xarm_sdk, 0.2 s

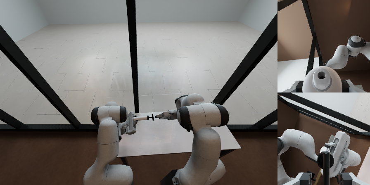R 432 -84 289, -9 100 1, 39 4 -92, 34. L 417 98 288, 6 -65 76, -100 -9 0, 34. Camera -88 78 1153, 69 -1 -72, -4 -100 -2
right.set_servo_cartesian([432.1, -84.4, 288.9, -89.5, -22.9, 4.9])
right.set_gripper_position(368)
left.set_servo_cartesian([417.1, 98.3, 288.4, 0.1, -40.5, 94.9])
left.set_gripper_position(375)

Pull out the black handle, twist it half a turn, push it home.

right.set_servo_cartesian([429.3, -57.8, 287.2, -89.5, -22.4, 4.3])
right.set_gripper_position(392)
left.set_servo_cartesian([417.0, 98.3, 288.3, 0.2, -40.5, 94.9])
left.set_gripper_position(297)
